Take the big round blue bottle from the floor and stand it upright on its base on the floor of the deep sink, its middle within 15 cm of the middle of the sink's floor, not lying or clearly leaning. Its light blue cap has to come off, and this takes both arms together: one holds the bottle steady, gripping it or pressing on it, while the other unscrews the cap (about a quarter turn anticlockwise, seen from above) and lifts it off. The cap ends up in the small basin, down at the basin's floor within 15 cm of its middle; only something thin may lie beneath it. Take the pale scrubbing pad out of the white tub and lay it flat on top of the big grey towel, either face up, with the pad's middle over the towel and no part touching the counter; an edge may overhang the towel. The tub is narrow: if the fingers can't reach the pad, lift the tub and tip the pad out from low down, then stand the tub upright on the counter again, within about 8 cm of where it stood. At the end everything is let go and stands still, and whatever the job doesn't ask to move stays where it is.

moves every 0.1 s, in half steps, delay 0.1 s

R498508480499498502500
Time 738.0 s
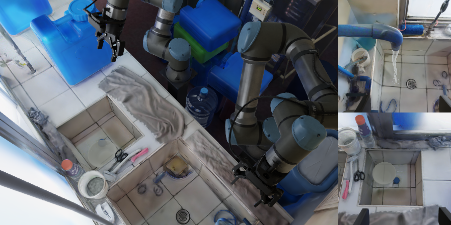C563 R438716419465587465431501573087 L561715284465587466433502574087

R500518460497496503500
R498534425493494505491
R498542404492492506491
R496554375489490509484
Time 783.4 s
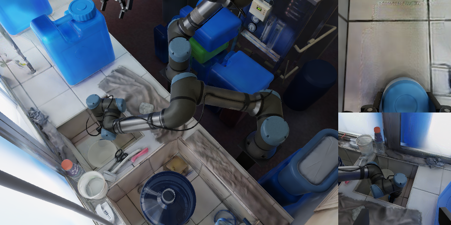C563 R441704463465571439413499549088 L419870400514598484424500435057

hold
hold
hold
L499500502500500500517
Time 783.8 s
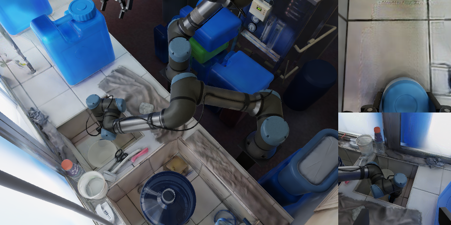C563 R441704463465571439413499549088 L419870401514598484424500435057

L499500502500500500517
L500500500500500500517
L502500501500500500513
hold
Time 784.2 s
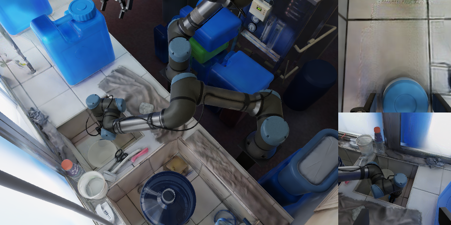C563 R441704463465571439413499549088 L419871401514598484424500435074

hold
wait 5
L500476500
L500456500
L501430498
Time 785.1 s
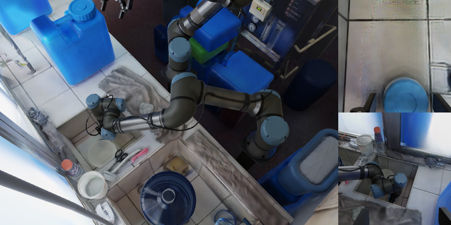C563 R441704463465571439413499549088 L418867401514598484424500435074

L501420498
L501392498
L501372498
L503352500
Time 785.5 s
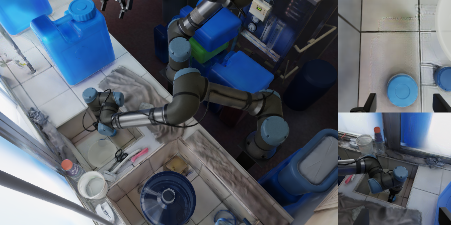C563 R441704463465571439413499549088 L418848401514598484424500435074

L503344500
L500352500
L498368499
L498406499
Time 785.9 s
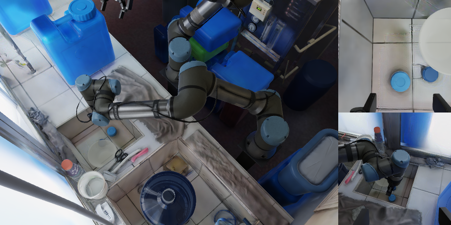C563 R441704463465571439413499549088 L419822401514598484424500435074

L500432500
L500468500
L500486500
hold
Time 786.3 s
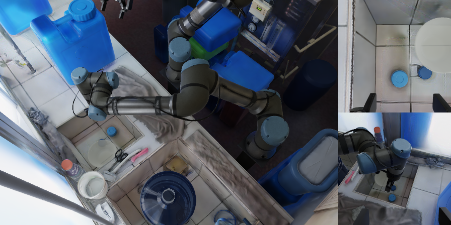C563 R441704463465571439413499549088 L418813401514598484424500435074

hold
hold
hold
hold
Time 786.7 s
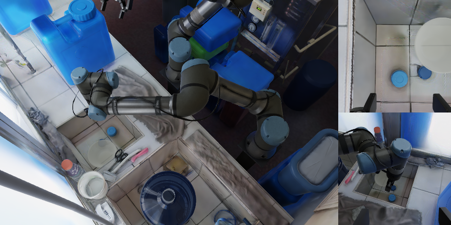C563 R441704463465571439413499549088 L418813401514598484424500435074

hold
hold
hold
hold
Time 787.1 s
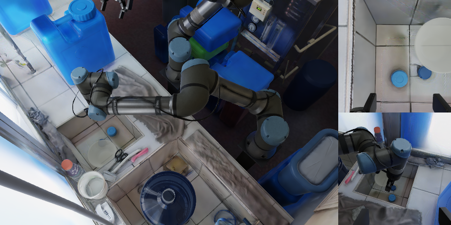C563 R441704463465571439413499549088 L418813401514598484424500435074

hold
hold
hold
hold
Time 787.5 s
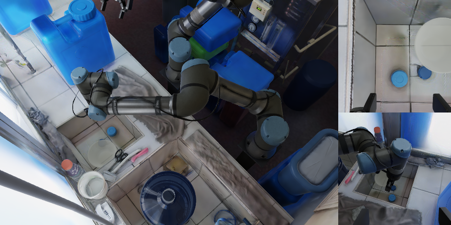C563 R441704463465571439413499549088 L418813401514598484424500435074

done
